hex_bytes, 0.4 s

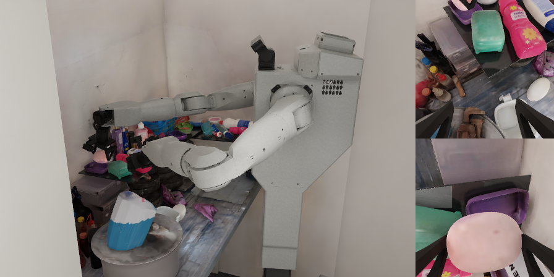R -493 705 1706, -17 97 20, -87 -24 43, 82. L -298 685 1533, -45 66 60, 80 0 60, 71. Base. Camera 1077, 0 34 94, 100 0 0

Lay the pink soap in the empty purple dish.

7F793C9827FA84371725C800800800800800800336800800800
